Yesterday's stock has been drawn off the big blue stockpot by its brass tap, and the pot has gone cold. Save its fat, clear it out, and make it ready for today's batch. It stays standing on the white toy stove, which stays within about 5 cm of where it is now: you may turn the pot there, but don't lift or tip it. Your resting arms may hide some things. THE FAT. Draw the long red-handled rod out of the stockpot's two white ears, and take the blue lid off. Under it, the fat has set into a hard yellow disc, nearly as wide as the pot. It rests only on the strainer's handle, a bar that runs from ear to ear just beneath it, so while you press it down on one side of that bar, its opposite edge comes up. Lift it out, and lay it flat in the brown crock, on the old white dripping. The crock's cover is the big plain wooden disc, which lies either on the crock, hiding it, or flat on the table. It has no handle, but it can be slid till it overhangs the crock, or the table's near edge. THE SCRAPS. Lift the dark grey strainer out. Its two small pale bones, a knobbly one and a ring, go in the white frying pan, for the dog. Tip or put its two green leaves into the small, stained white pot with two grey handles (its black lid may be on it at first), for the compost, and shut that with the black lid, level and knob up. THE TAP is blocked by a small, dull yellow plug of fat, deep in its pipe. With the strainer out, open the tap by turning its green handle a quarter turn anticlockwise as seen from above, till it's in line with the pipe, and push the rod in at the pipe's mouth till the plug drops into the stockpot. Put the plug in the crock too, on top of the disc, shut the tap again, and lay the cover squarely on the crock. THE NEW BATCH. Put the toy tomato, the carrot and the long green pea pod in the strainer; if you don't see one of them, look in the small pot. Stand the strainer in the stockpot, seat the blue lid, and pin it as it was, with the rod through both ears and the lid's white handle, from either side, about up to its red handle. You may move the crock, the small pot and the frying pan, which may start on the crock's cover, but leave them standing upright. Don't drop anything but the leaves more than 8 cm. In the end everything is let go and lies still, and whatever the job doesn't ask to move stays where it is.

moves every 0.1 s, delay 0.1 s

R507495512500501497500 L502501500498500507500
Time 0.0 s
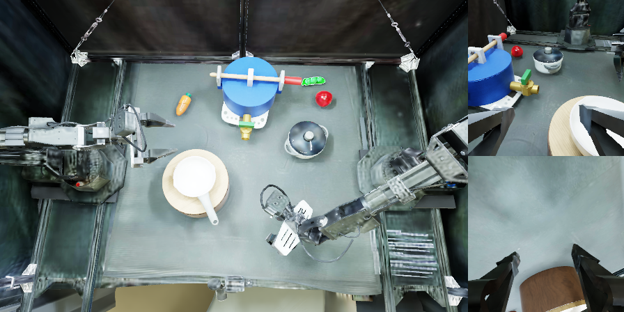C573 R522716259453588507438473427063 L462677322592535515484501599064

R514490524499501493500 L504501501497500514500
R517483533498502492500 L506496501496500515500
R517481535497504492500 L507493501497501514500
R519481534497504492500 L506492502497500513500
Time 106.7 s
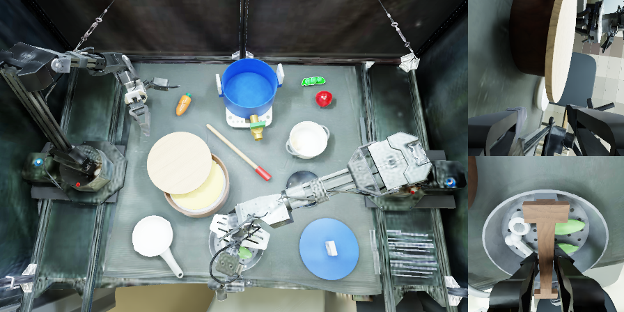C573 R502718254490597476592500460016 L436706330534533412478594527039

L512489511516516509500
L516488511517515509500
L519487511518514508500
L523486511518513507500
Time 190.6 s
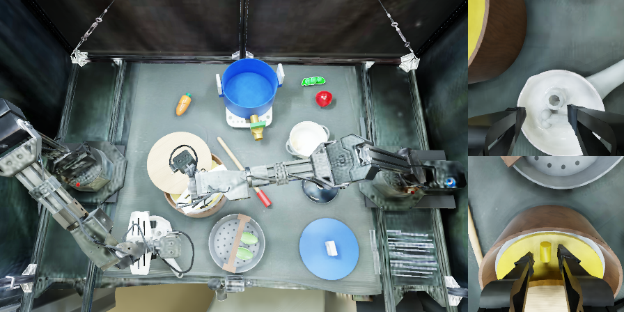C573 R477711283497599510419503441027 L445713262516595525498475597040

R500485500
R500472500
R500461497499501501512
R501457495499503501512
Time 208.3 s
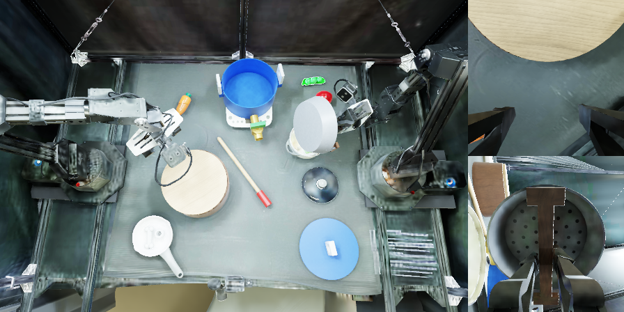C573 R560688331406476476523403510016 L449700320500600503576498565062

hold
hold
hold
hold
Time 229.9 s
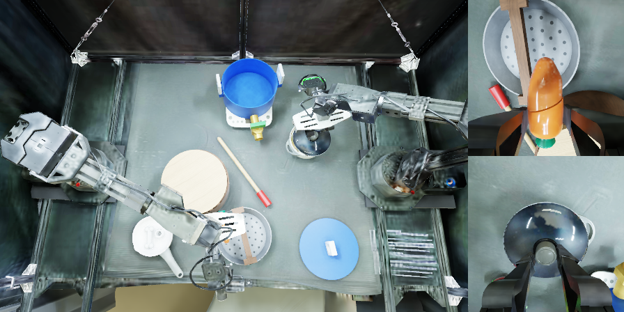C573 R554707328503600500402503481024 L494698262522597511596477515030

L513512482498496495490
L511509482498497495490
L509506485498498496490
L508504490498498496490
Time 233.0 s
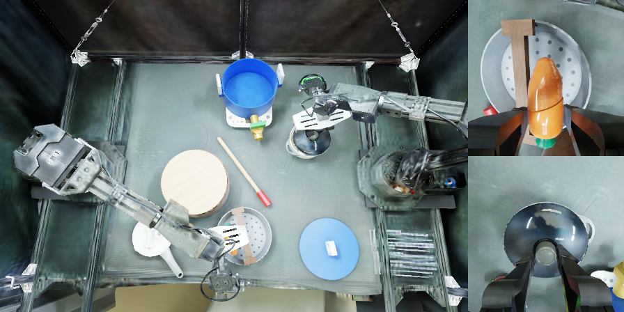C573 R554707328503600500402503481024 L498710255528595509593470523030

R496508503 L499534501
R497509502 L499528501
R499510501 L499522501
R500507501 L499514501
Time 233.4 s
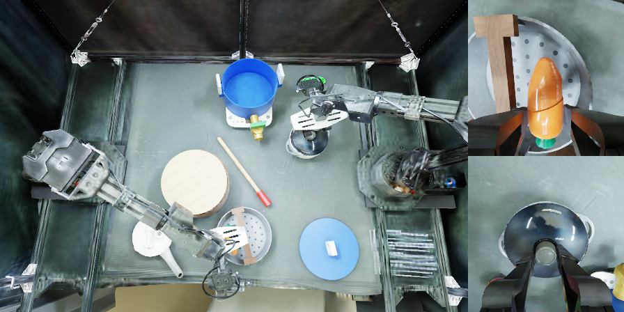C573 R553709329503600500402503481024 L498719255528595509593470523030

R500505500 L500507501
R501503500499500499520 L499504501500499501514
R501503500499500499520 L499504501500499501509
R501502500499500499516 L499504501500499501506
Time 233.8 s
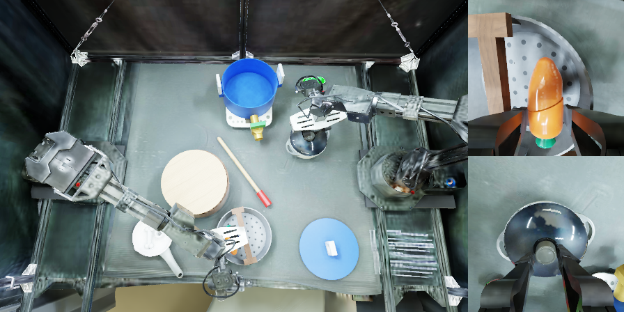C573 R553710329502600500402502481034 L498721255528595509593470523035

R500502500 L499503501
R500502500 L499503502
R501502500 L499503501
R501502500 L500502501
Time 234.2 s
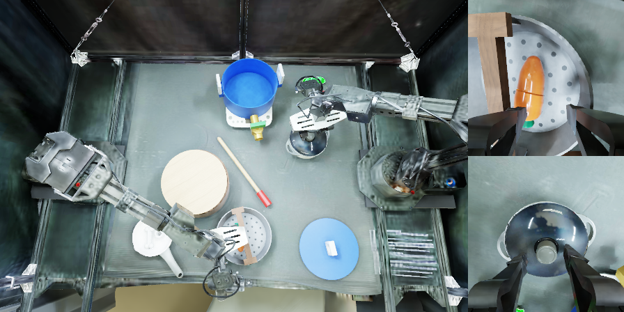C573 R553710329503600500402503481043 L498721255528595509593470523039

L500502502
L499503502
R499488500 L499494501
R499475500 L499485501
R499468501 L501474501
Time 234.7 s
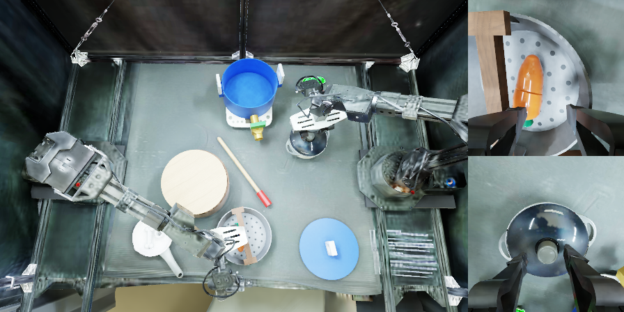C573 R554709329504600499402504481043 L497721255527596510593471523039

R498468502 L503464499
R498478501 L504463499
R498488501 L503468499
R497494501 L503472499
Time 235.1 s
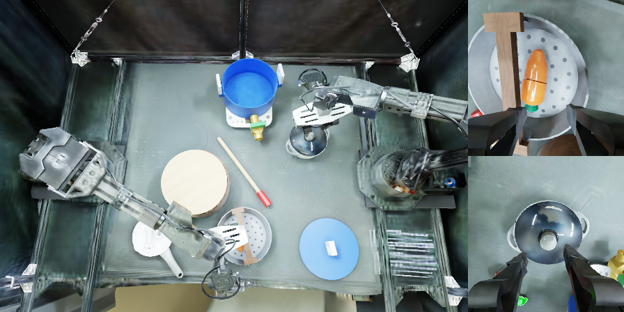C573 R554701329505600498402504481043 L497714256526596511593472524039

R497495501 L503476499
R497496501 L503479499
R497496501 L504483499
R497496501 L504483498
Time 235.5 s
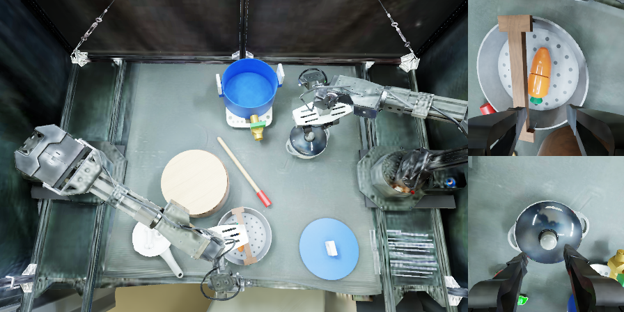C573 R554701329505600498402504481043 L497709256526596511593472524039

R497496501 L503483498
R497496501 L503482499
R498497501 L503482499
L503484499
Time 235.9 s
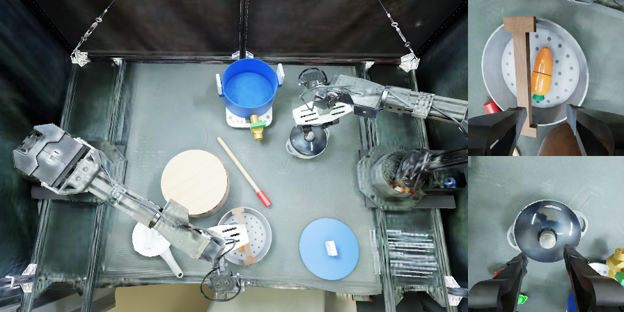C573 R553700329504600499402504481043 L497706256526596511593472524039

L503487499
L503489499
L503490498
L503490499
L503490499
L503490499
L503490499
L503490499
L503490499
L503490498
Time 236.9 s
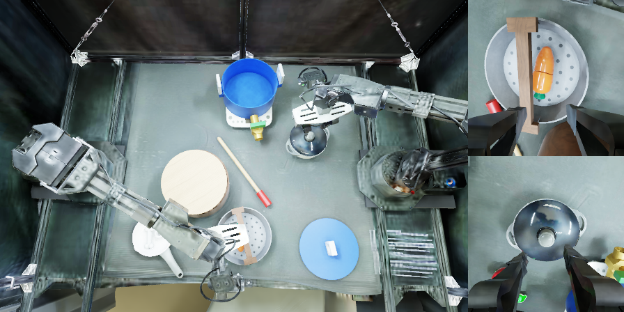C573 R553700329503600499402503481043 L497705255526596510593472524039

L503493499
L501495500
L500497500
L501496500
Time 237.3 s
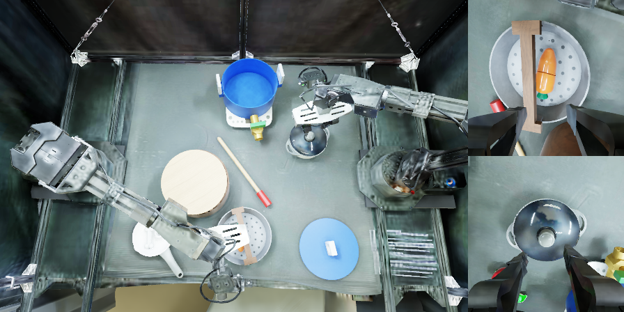C573 R553700329503600499402503481043 L498703255527596510593471524039

L500498500
L501498500
L501498500
L501498500
L501498500
L501498500
L501498500
L501498500
L501498500
L501498500
L501498500
R507495509500494500520 L501498500
R515490518500488500520 L501498500
R521486527501484500511 L501498501
R523485531501482500500
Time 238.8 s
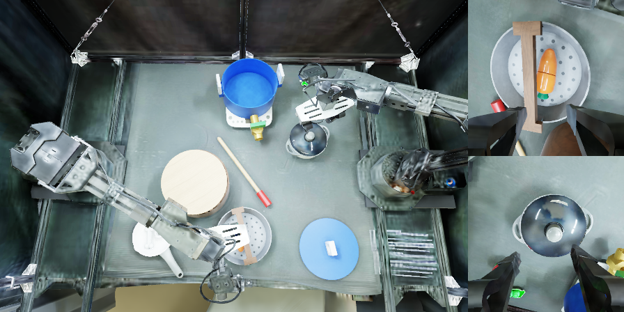C573 R557698333504600499405503470061 L498703255527596510593471524039

R523487532500481501500
R524490533500481501500
R524494532500482501500
R523496532500482500500
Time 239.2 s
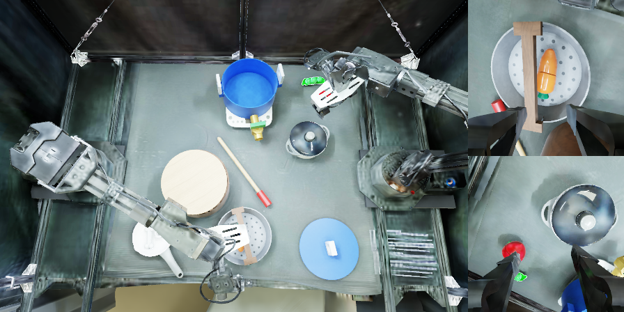C573 R566694344503600500415503447062 L498703255527596509593471524039

R523501532500481500500
R523507531500481500500
R522513530500481500500
R520516529500482501500
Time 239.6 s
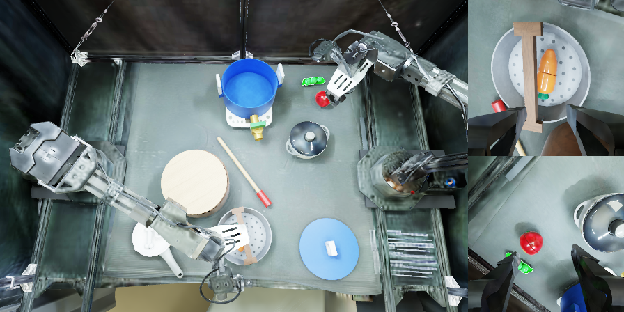C573 R576695354502600501432502427062 L498703255528596509593471524039

R513513519499489500500
R510514514499492500500
R508515511499492500500
R508516511500492500500
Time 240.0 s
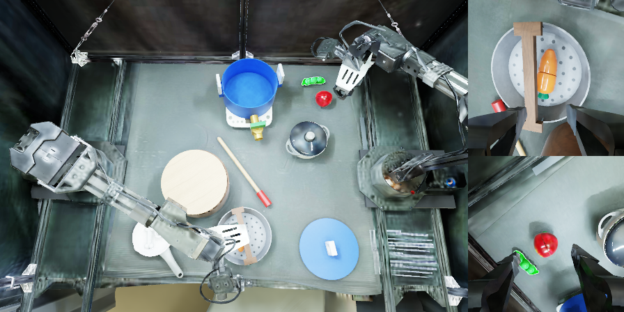C573 R581699362502600501445502417062 L498703255528596509593471524039

R508515508499494500500
R506513504499495500500
R504512501499497500500
R501512499
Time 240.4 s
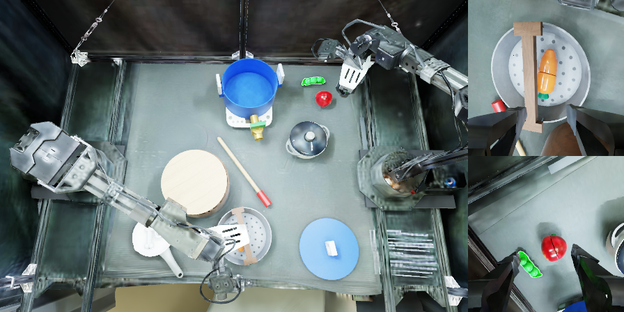C573 R584703365501600502451503413062 L498703255528596509593471524039

R501513497
R501513497
R501513497
R500511497
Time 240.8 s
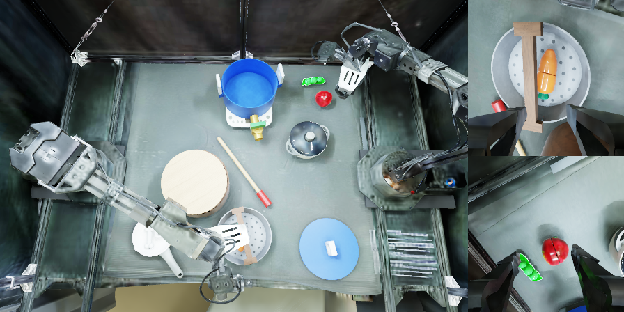C573 R584706366501600503452503412062 L498703255528596509593471524039

R501508497
R501506497
R501505496
R501504496
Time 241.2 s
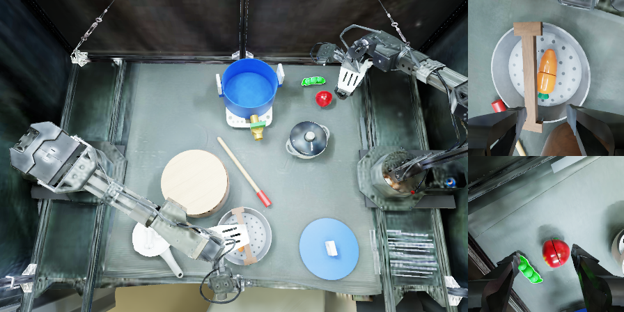C573 R584707366501600503452503412062 L498703255528596509593471524039

R501504496
R501504496
R501504496
R500504497
R500504497
R500503497
R500503497
R500502498
R500501498
R500501498
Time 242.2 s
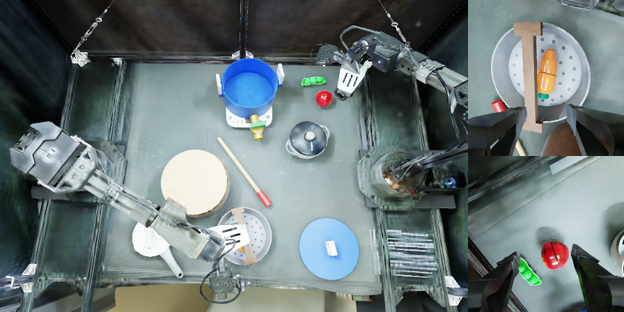C573 R584708365501600502452502412062 L498703255528596509593471524039

hold
R489502499 L487498506
R478502499 L473496511
R479500500 L477495510
R478499500 L475495509
R479499502 L468496511
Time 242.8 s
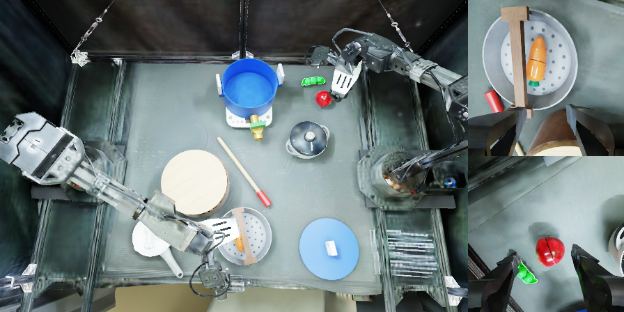C573 R580709365502600501452501413062 L491701259527596509593471523039

R477500502 L463494514
R480499501 L471497510
R487502502 L471497511
R492504502 L467499512
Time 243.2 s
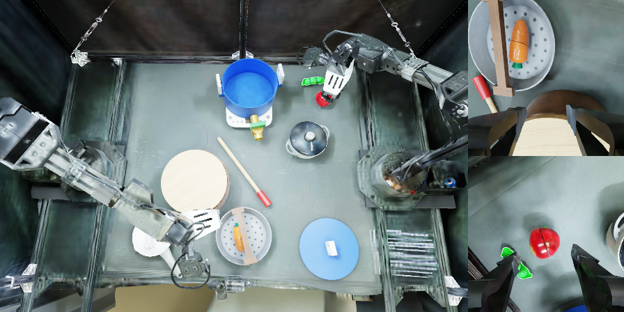C573 R575710365502600500452501412062 L480699263528596509593471523039

R495507502 L463497514
R495505501 L471499511
R497507499 L470499511
R497509498 L466500513
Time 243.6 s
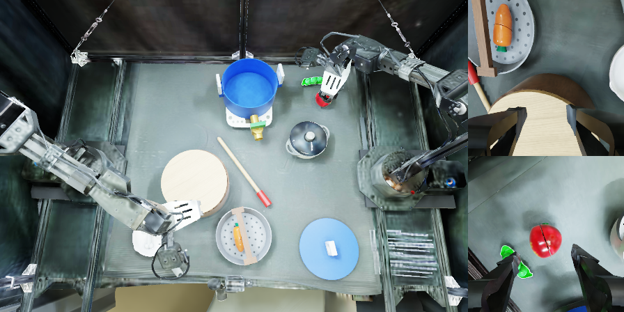C573 R574712366501600501452502413062 L470696268529595508593470523039

R497510498 L463499514
R497514498 L466500513
R497519498 L470501512
R498522498 L481503507
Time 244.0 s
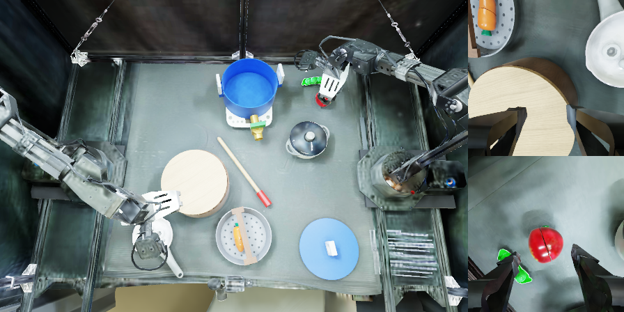C573 R574716366501600501451502413062 L458694273529595508592470523039

R498522497 L491505503
R498518497 L496507501
R497514498 L498506500
R497508498 L499506500
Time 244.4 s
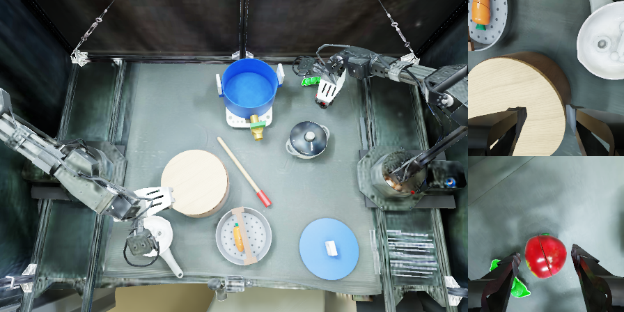C573 R574723366501600501451502413062 L455693275529595508592470523039

R497503498 L499506500
R498501498500500500460 L499506500
R498500497500500500460 L499506500
R498500498500500500460 L499506500
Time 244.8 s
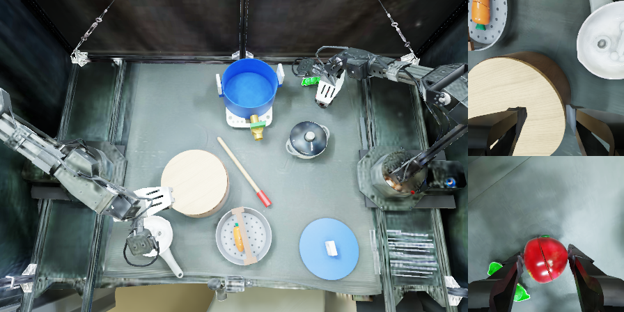C573 R574725366501600501451502413052 L455693275529595508592470523039

R498500498500500500460 L499506500
R498500497499500500460 L499505499
R497500497500499500460 L499503499
R498500497
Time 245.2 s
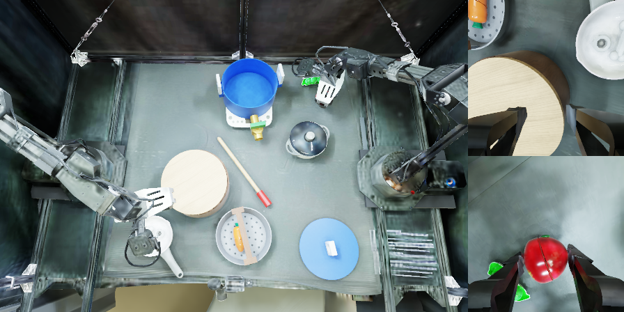C573 R574725366501600501451502413051 L455694275528596509593471524039

R498500498
R498500497
R498500498
R498500497
R498500498
R498500498
R498500498
R497485497
R497471496
R491463489501498500490
R484462483502497500490
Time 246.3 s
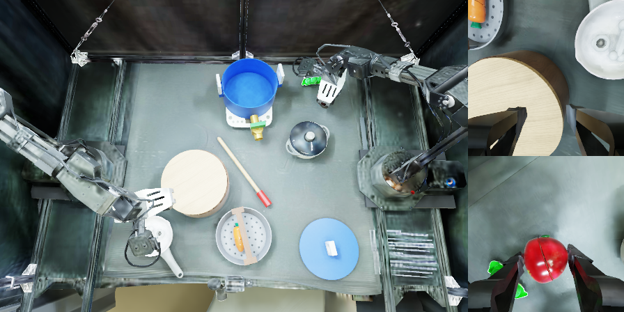C573 R574720364503600500452501412050 L455695275528596509593471524039

R480465478502495500490
R479467476502494500490
R480468475502495501490
R479469473502495501490
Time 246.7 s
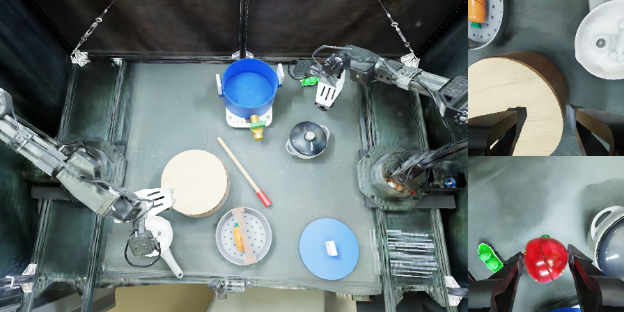C573 R569710356504600500457502410050 L455695275528596509593471524039

R484477482502496501490
R484478482503496500490
R483475479503496500490
R479471473503494501490
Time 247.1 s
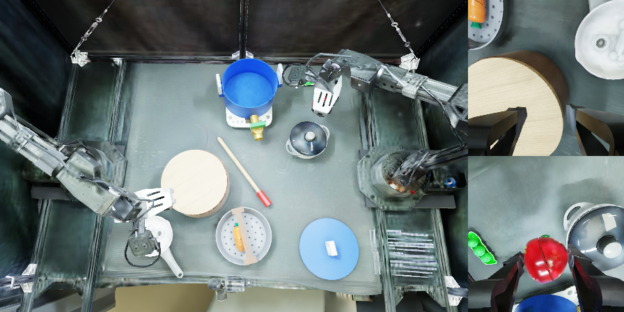C573 R564703348505600501461503408050 L455695275528596509593471524039

R484478481502495501490
R484480480502496501490
R482479477502496501490
R477477469502495501490
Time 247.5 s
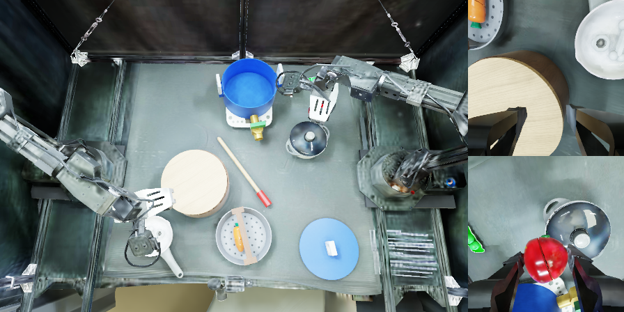C573 R559697340505600502466504406050 L455695275528596509593471524039

R483483478502496501490
R483487477502496501490
R480488474502496501490
R476487466503494501490
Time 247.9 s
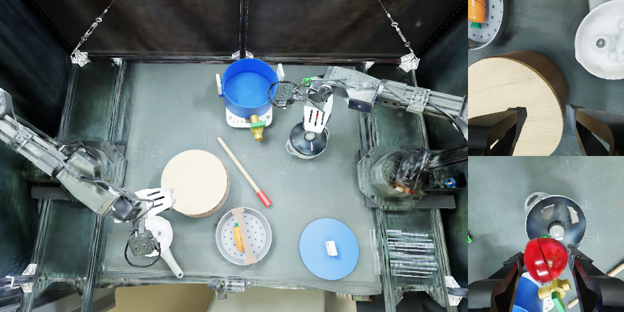C573 R554693331506600504470505405050 L455695275528596509593471524039

R482490475502495501490
R482494476502496501490
R480495474502497501490
R476496466502495501490
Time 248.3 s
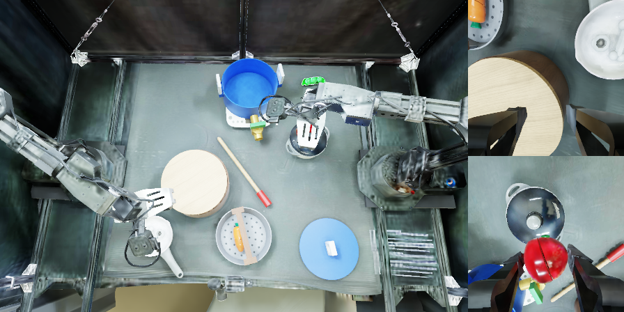C573 R548691322506600506475507403050 L455695275528596509593471524039

R482496474501495501490
R482497475502496501490
R479496472502497501490
R475496464502495501490
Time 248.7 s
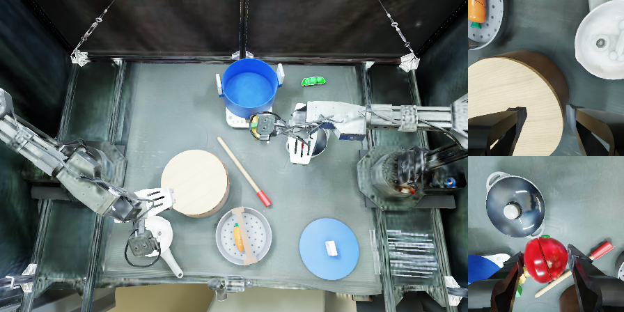C573 R543691312506600508480509402050 L455695275528596509593471524039

R482497473501495501490
R482498474502496501490
R480499472502497501490
R476500465502495501490
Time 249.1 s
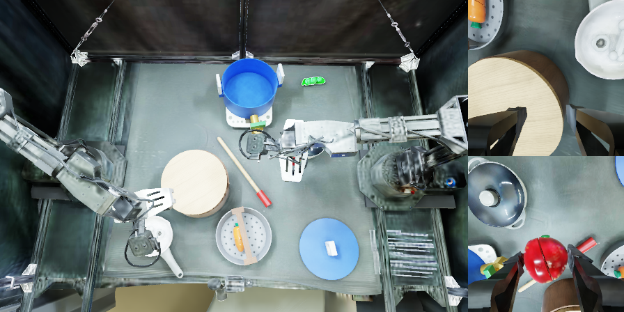C573 R537692302506599509485510402050 L455695275528596509593471524039

R482498474502496502490
R482500475502496502490
R480503471502496502490
R477504464502495502490
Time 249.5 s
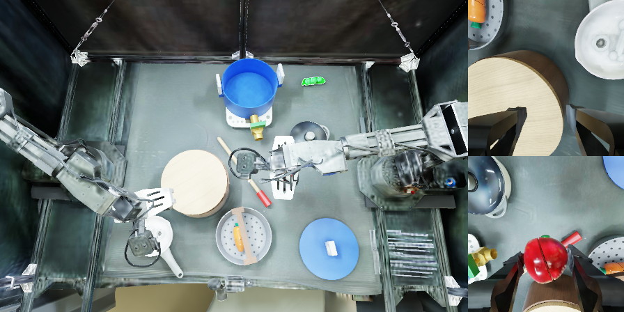C573 R531694293506599511490512401050 L455695275528596509593471524039

R483502473501496502490
R482503474501496502490
R479505472501497503490
R477507465502496503490
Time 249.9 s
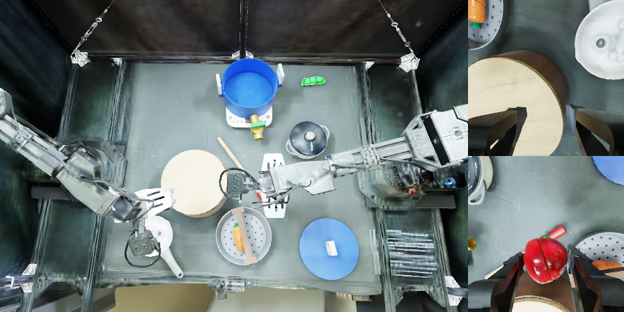C573 R525697284505599513494513401050 L455695275528596509593471524039

R483503473501496503490
R484502476501497503490
R483501479501497503490
R484501478501497503490
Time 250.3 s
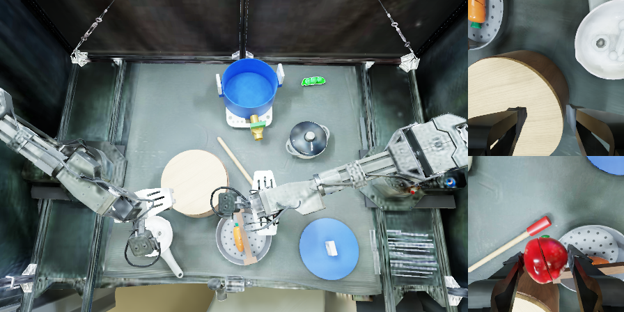C573 R520701275504599515499515401050 L455695275528596509593471524039

R487500478501497503490
R489499482501498503490
R491497488500499503490
R492496490
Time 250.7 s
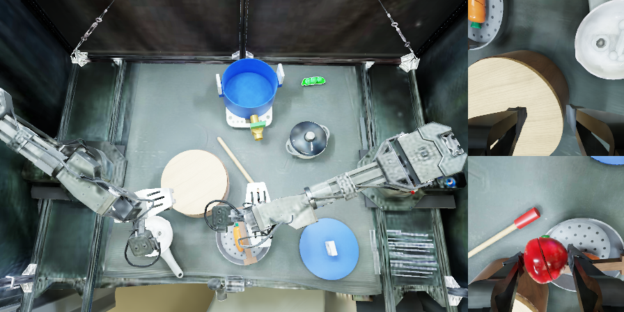C573 R517703269503599516502516401050 L455695275528596509593471524039

R492496490500499503490
R492496489
R493495488500499503490
R493495488
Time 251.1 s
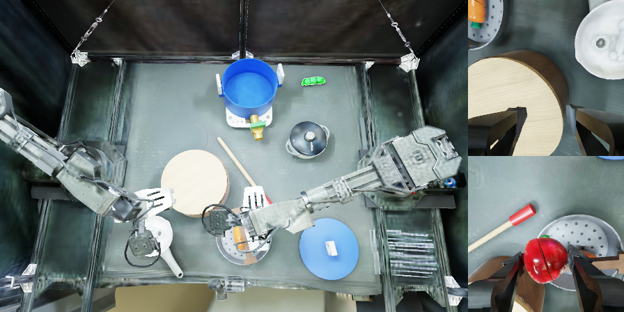C573 R515704267503599516502516401050 L455695275528596509593471524039

R493495490500499503490
R494493492
R496493494
R496492496
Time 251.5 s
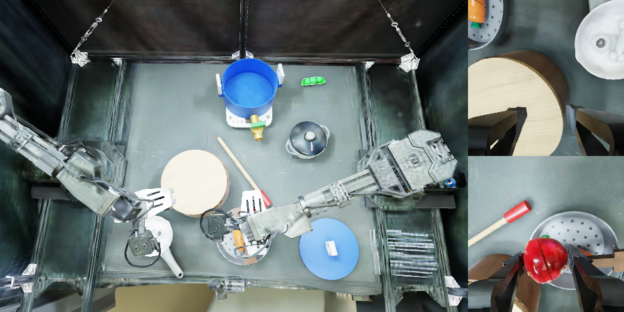C573 R514705265502599516503516401050 L455695275528596509593471524039

R497492497
R497492496
R496492497
R497492497
R497492497
R497492497
R497492497
R497492497
R498493496
R499495497
R499496499
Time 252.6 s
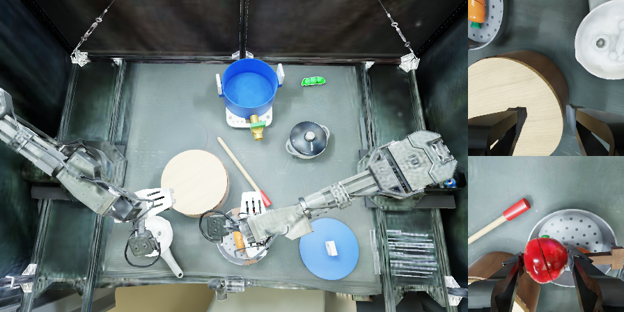C573 R514704265501599516503516401050 L455695275528596509593471524039

R499496499
R499496500
R499496500
R499496500
R499496500
R499496500
R499496500
R499496500
R499496500
R499497500
R499497500
R500507500
R501517501
R502525501
